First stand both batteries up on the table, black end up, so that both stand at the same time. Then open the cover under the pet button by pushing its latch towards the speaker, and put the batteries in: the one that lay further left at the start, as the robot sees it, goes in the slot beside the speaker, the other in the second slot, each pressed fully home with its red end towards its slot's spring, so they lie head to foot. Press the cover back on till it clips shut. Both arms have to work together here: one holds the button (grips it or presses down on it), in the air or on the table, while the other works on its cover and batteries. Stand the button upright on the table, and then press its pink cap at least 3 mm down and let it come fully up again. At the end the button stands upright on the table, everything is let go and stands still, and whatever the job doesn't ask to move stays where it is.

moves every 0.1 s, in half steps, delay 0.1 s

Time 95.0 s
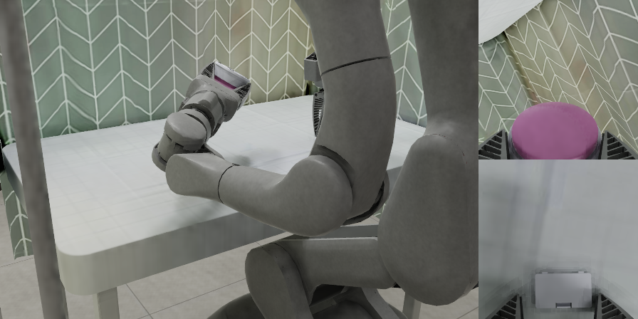C521 R558605556501600500431501573046e622468548 L496561533523488596413454515080e521562382

R494498501502498501460
R494498501502498501460
R494498501500500500460
hold
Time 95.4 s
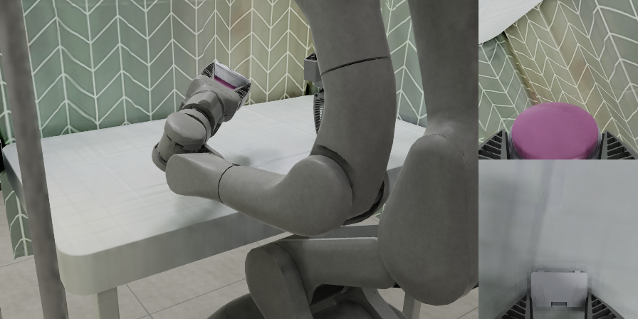C521 R558605556500600500431500572046e622468548 L496561533523488596413454515080e521562382

hold
hold
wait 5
R500480500
R500460500
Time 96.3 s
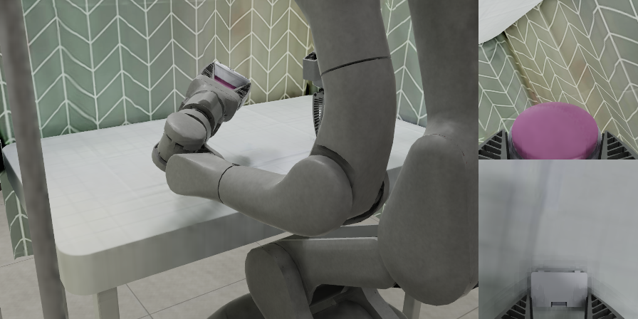C521 R557604556501600500431501572046e623466547 L496561533523488596413454515080e521562382

R492432502501500506490
R486412500502502508490
R472398496498504513490
R461392494499504516490e555474478
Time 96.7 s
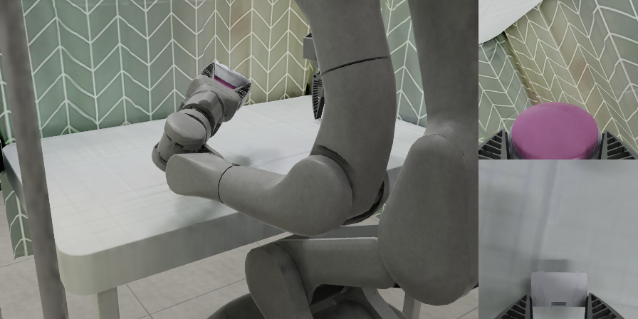C521 R555588554496600499431498573046e628460545 L496561533523488596413454515080e521562382

R448390492499504521490e549484479
R451396492500506519490
R438402486500506519490
R428410482500506519490
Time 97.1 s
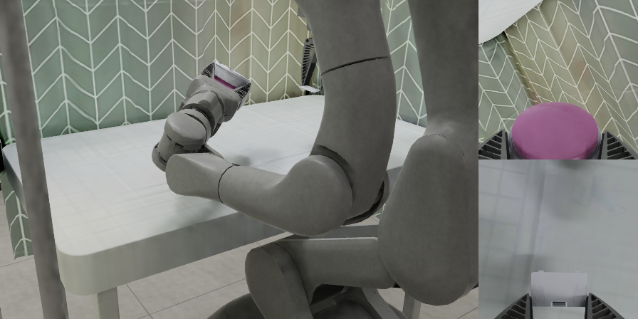C521 R542567550482598497434490574046e634456542 L496561533523488596413454515080e521562382

R433438485500504514490
R438462489500504512490e482508510
R439474487498504511490e478514512
R468492491498504506490
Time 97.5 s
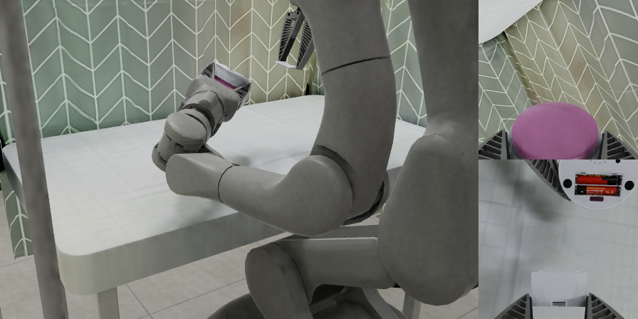C521 R529557546473596496436485575046e632454542 L496561533523488596413454515080e521562382

R462498492501504506490
R445496486499504509490
R440498485499502509490
R461502491
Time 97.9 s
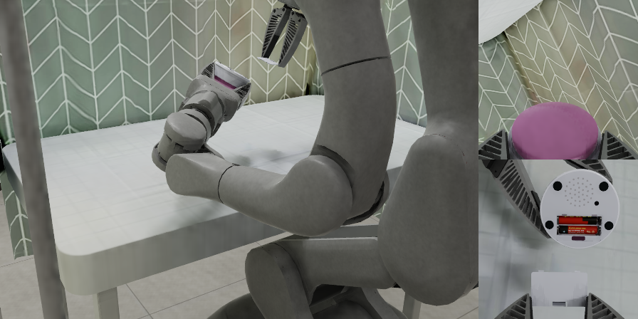C521 R519555542467594495439482577046e627456544 L496561533523488596413454515080e521562382

R465506492499502504490
R464506493498502506490e481522511
R470508495e483522511
R479512499501504503490
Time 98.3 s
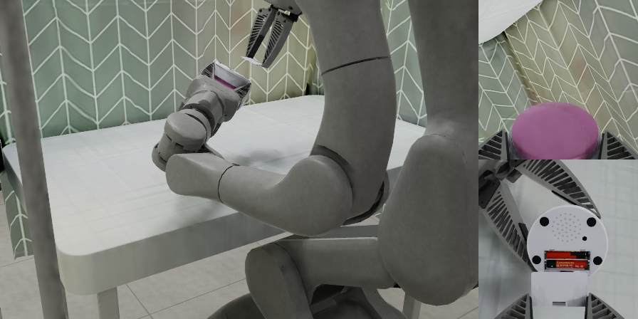C521 R510555539463593494440481577046e622458545 L496561533523488596413454515080e521562382

R483510501
R490512501
R493512503
R495512504
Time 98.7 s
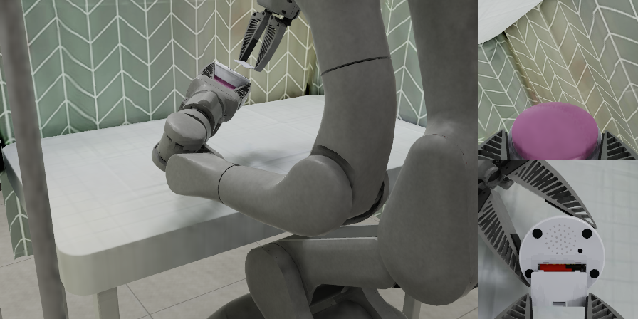C521 R507557538462592494441480578046e619459546 L496561533523488596413454515080e521562382

R495512504
R495512504502500501490
R493510503
R496506502
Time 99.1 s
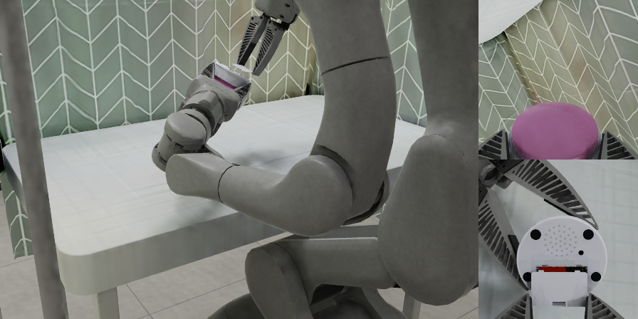C521 R506559538461592494441480578046e618460547 L496561533523488596413454515080e521562382

R498502503
R498500503
R498500503
R498500503
R498500503
hold
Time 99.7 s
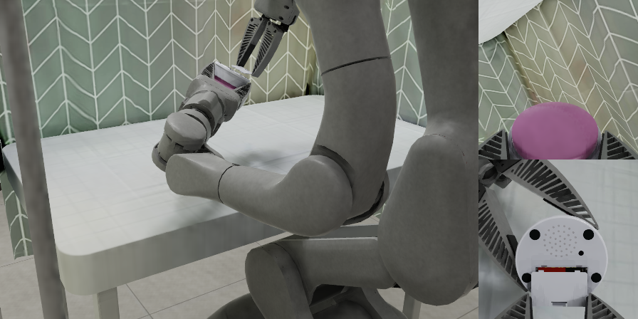C521 R506559538461592495441480578046e618461547 L496561533523488596413454515080e521562382

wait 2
R497506501497498501490
R496510499496496502490
R501508498
R506508499
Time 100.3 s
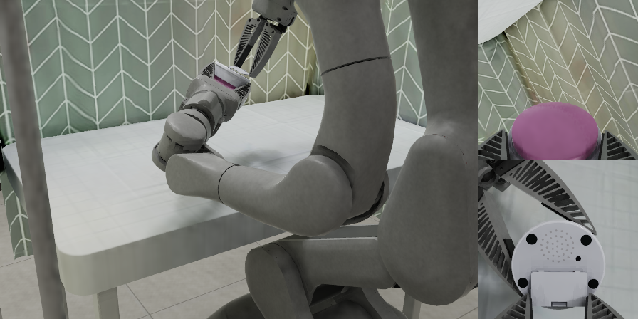C521 R504560538460591493439479577046e618462547 L496561533523488596413454515080e521562382

R503508499
R502508501
R500508500
R499506502
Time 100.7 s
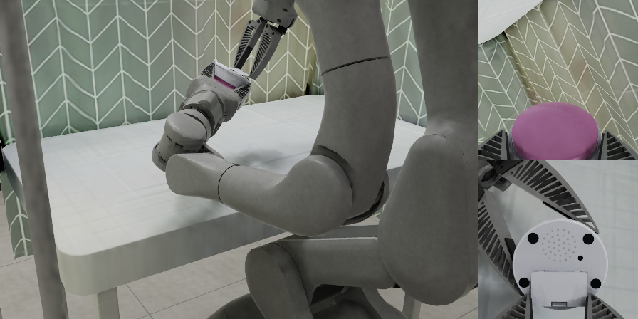C521 R504561538460591493439480577046e618462547 L496561533523488596413454515080e521562382

R499504502
R500502500
R499500497
hold
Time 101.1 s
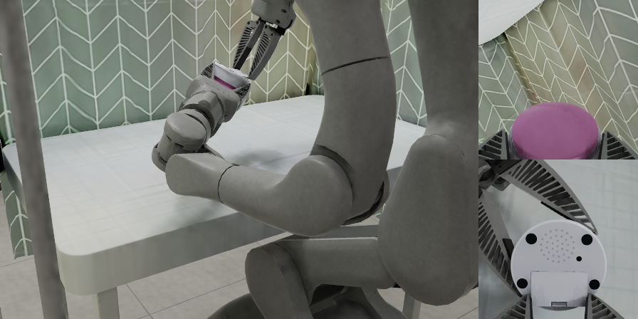C521 R504561538460591493439480577046e617462547 L496561533523488597413454515080e521562382

hold
hold
hold
R503500499498500499514
R501500498498500499512
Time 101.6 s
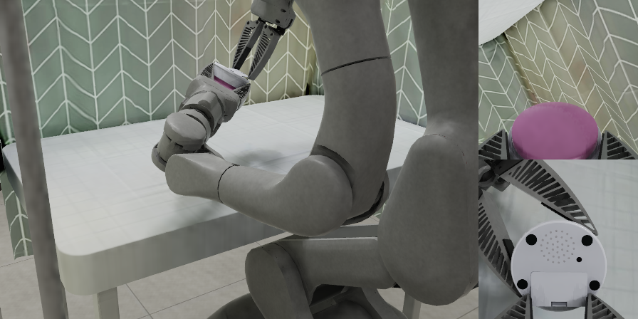C521 R504561538460591493439480577046e617462547 L496561533523488597413454515080e521562382

R501502498498500499511
hold
hold
hold
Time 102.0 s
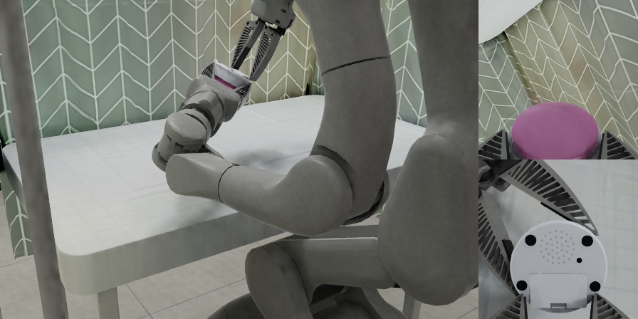C521 R504561538461592492439480577055e617462547 L496561533524488596413454516080e521562382

hold
R502496501
R503492502
R498486499492500512500
R493478493482500524500
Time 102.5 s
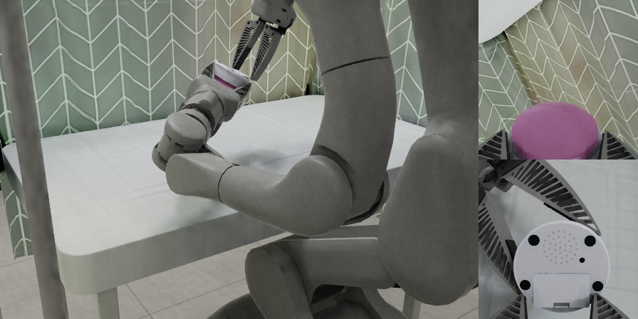C521 R503559537458590490439480577055e619463547 L496561533524488596413454516080e521562382

R499490497485500516470
R503500502494502506470
R502504504500502500486
R502504504
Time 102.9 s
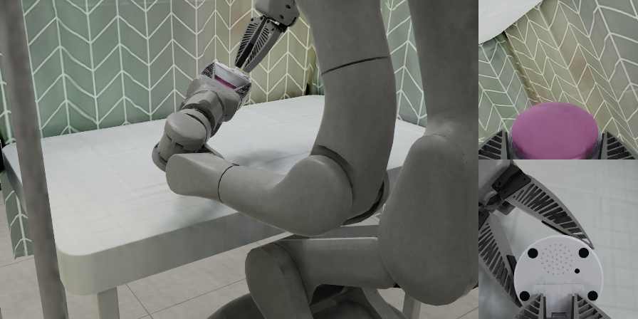C521 R503558537451586484441481578024e626467547 L496561533524488596413454516080e521562382

R502504504
R502504504
R503504502
R500508500
R495512497
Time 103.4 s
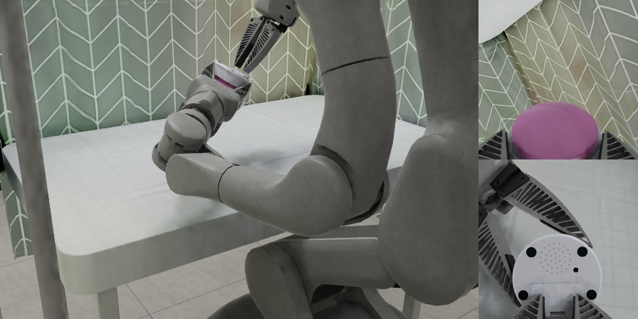C521 R503558537451586485441481579024e625467547 L496561533524488596413454516080e521562382

R493512496
R494508498
R494506498
R494506498
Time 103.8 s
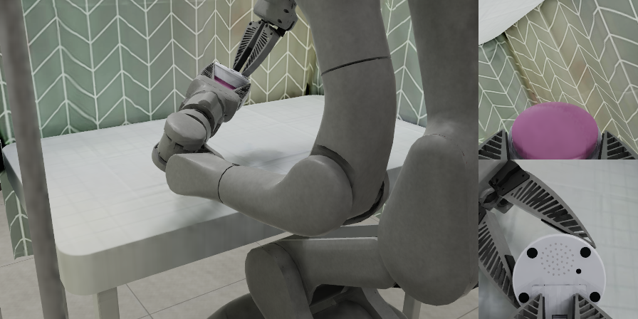C521 R502560536452586485441481579024e624468548 L496561533523488597412454516080e521562382

R496504499
hold
R500492500
R503486502
